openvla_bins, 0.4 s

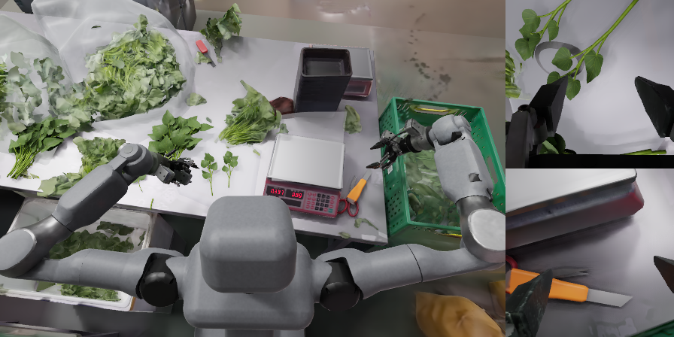R 456 -41 1105, -47 24 85, 37 -82 44, 88. L -231 24 1110, 41 17 90, -52 85 8, 61. Camera 1095, 0 -47 -88

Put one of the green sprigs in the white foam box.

128 128 128 128 128 128 255 141 132 130 131 113 183 173
